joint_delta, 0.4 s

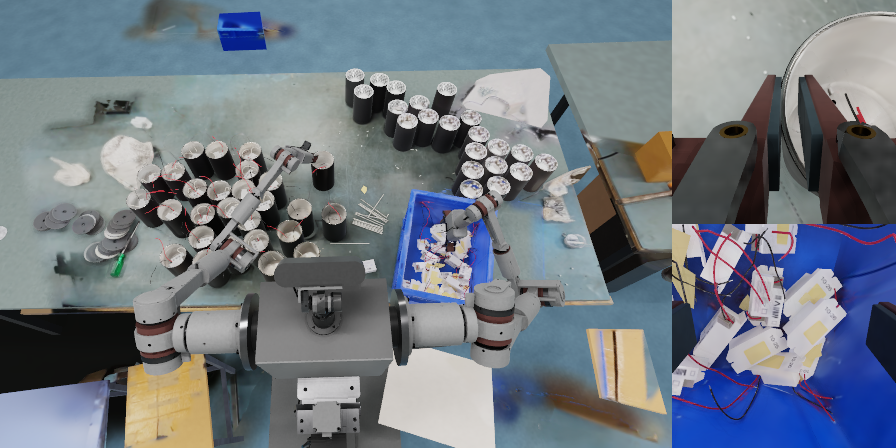R joints 131 -48 -103 -118 55 125 -56, 393 -414 196, 27 -2 -96, 96 -2 27, 78. L joints -131 -100 128 -68 -13 67 -8, 775 47 172, 53 -35 -77, -54 -84 1, 8. Camera -192 -24 1414, 47 -1 -88, -3 -100 -1

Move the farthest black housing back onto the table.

R495503501499500497500500 L405457487740450359553492
